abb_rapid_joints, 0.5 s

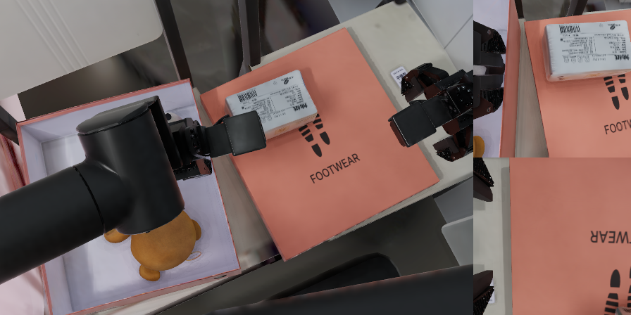R joints 13 -20 -13 -94 65 -15 75, 291 -381 45, 8 6 -99, 99 6 8, 82. L joints -67 22 -103 -98 28 55 -17, 392 -15 107, 18 -25 -95, -96 16 -22, 11. Camera 162 24 992, 21 -10 -97, -41 -91 0
T_ROB_R: MoveAbsJ [13.1,-20.4,-12.8,-93.5,65.4,-14.8,75.2], vmax, fine, tool0;
T_ROB_R: g_MoveTo 82.4;
T_ROB_L: MoveAbsJ [-66.8,22.0,-103.3,-98.0,28.0,55.4,-17.5], vmax, fine, tool0;
T_ROB_L: g_MoveTo 10.6;

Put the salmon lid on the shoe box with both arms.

T_ROB_R: MoveAbsJ [16.7,-21.6,-12.2,-96.6,63.9,-12.8,74.2], vmax, fine, tool0;
T_ROB_L: MoveAbsJ [-66.5,23.3,-97.6,-110.5,34.3,69.3,-12.0], vmax, fine, tool0;
T_ROB_L: g_MoveTo 9.7;
